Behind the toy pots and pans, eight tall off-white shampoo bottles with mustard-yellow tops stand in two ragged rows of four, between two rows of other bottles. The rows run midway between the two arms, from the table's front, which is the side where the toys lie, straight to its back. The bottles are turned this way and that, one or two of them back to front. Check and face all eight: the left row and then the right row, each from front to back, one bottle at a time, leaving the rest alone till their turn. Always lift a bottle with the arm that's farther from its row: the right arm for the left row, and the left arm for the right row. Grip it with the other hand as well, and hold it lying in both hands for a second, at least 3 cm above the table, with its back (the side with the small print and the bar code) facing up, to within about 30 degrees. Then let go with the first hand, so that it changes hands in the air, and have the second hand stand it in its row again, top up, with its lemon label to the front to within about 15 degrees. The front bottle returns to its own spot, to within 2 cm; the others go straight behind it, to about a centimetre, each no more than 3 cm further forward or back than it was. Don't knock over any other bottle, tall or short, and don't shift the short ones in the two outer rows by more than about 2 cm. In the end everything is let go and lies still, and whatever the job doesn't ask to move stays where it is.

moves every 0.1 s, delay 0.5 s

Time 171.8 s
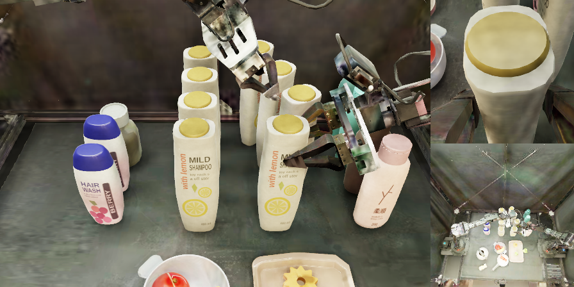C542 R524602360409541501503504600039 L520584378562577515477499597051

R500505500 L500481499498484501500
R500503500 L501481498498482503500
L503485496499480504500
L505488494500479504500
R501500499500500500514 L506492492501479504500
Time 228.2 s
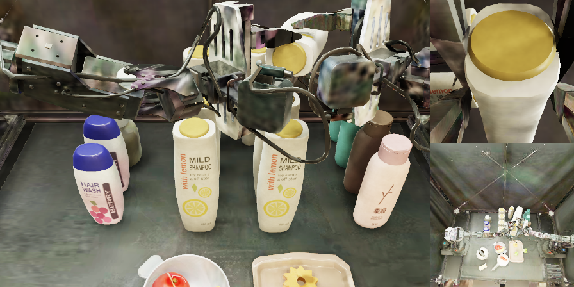C542 R526567374430521568496403525040 L527565367585512552500403523037

hold
hold
hold
hold
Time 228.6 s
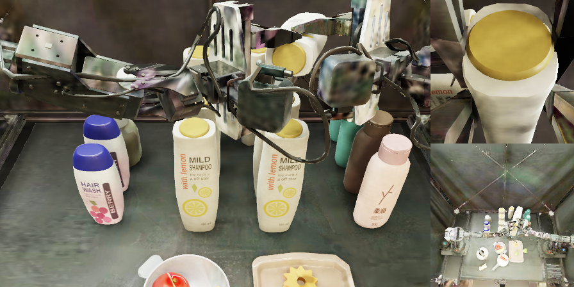C542 R525567374430521568495403525039 L527565367585512552500403523037

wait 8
L499500501500500500516
L499500501500500500516
L499500501500500500514
R499498500
R499498500 L500503500
R499498500 L500503500
R499498500 L501503499
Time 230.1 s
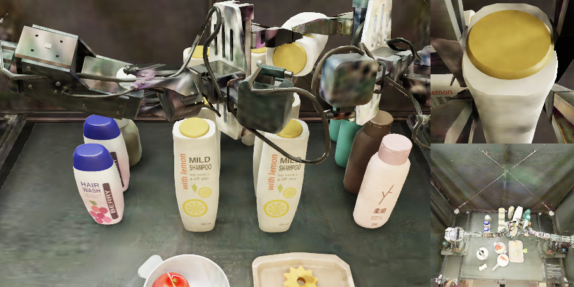C542 R526568374430521568495403526039 L527564367585511552499402522049

R499498500 L498505500
R498498499 L495507500
R504500498496501501490 L485508502
R509502498492503502490 L476508503
R511500498487504502490 L467506499
R511498499484504502490 L462505494
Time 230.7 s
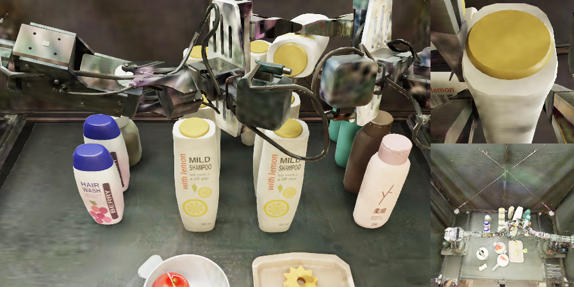C542 R526568374430521568495403525039 L526564367585511552499402522051

R507493500487503503490 L473508492
R503488501485503505490 L478512495494497501500
R500486502483504506490 L478516498488495500500
R498481505480504508490 L479516504483492499500
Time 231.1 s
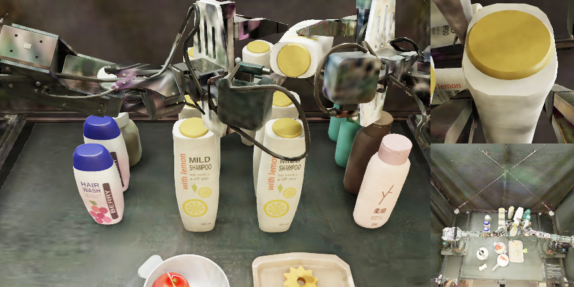C542 R529570374432527568496406533039 L519563368585510552498403522051

R496479506478504509490 L482516509481491499500
R494480509477504509490 L487517515480490500500
R491482510477504509490 L491517520480489500500
R489482512477502510490 L495514527479487500500
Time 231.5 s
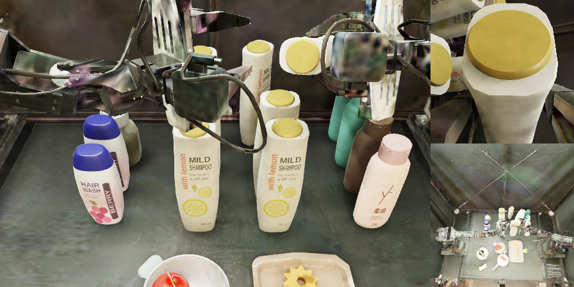C542 R531569375435538566499413549039 L508562368583511555495404527051

R489483513477501511490 L498513528479487499500
R489484516477500512490 L502516529479488499500
R489486518477499512490 L505520530479488500500
R490490520478498514490 L508520531479489500500
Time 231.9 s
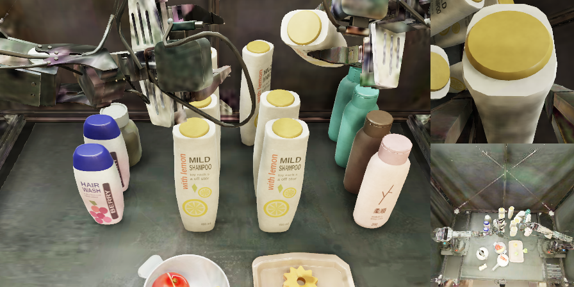C542 R531564378436550558508429570039 L502565373576522561487413547051

R491493521479496515490 L509520531479489500500
R491499522480494516490 L510520532479489499500
R492504522480493516490 L511519530479489499500
R492512518481492517490 L511521530479489499500
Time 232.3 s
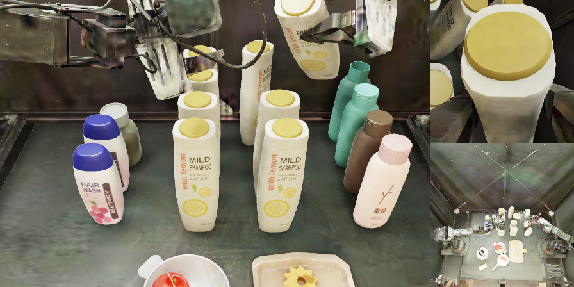C542 R529562384432559544513451586039 L500565384566535567475426563051

R492518515481492517490 L512522528479489499500
R491525509483492516490 L512522525480490498500
R491532503484493513490 L512521521482491498500
R492526500488495511490 L511518515486493499500
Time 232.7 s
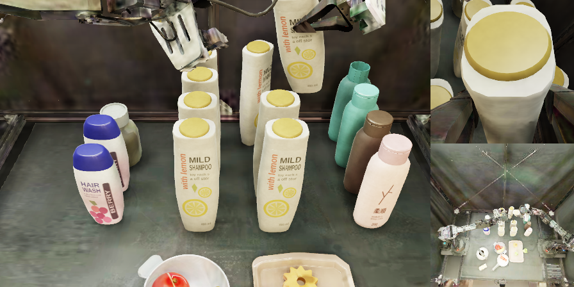C542 R528566392422558525512475596039 L501568396557549566463444574051

R492527497491495508490 L511518511487495499500
R492530496494495506490 L512518508487495499500
R493532495495496505490 L511519508487495499500
R494521496496498504490 L509516506491496500500
